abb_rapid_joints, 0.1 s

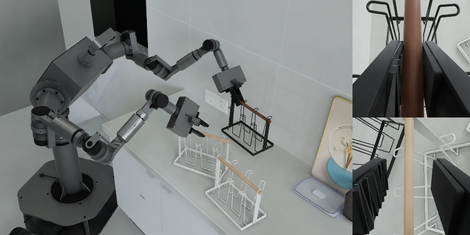R joints 36 46 38 -83 64 79 75, 598 -108 229, 56 44 -70, -11 -79 -60, 38. L joints -54 103 -139 -52 41 95 35, 695 173 220, 56 -38 -73, -59 -81 -3, 14. Camera 956 -1411 1213, -28 78 -56, 94 34 0
T_ROB_R: MoveAbsJ [36.4,46.4,37.5,-82.8,63.6,78.9,75.3], vmax, fine, tool0;
T_ROB_R: g_MoveTo 37.7;
T_ROB_L: MoveAbsJ [-53.5,103.4,-139.1,-51.5,41.2,94.5,34.7], vmax, fine, tool0;
T_ROB_L: g_MoveTo 13.9;

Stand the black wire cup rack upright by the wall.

T_ROB_R: g_MoveTo 37.6;
T_ROB_L: MoveAbsJ [-55.0,99.6,-139.6,-39.8,42.8,86.8,28.0], vmax, fine, tool0;
T_ROB_L: g_MoveTo 0.0;
